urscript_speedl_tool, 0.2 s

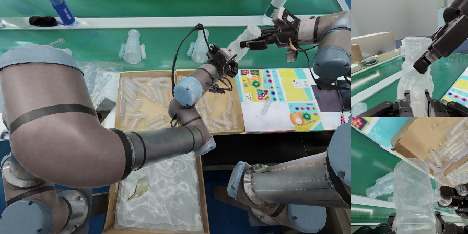R 279 520 507, -70 60 38, -62 -25 -75, 60. L 226 550 462, 61 33 72, 72 15 -67, 24. Camera 757, 2 94 35, 100 -2 0

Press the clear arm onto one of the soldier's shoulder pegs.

speedl(in_tool([0.000, 0.000, 0.000, 0.00, 0.00, 0.00]), a=5) # right
rq_move(197) # right
speedl(in_tool([0.002, -0.001, 0.011, 0.00, 0.00, 0.00]), a=5) # left
rq_move(254) # left
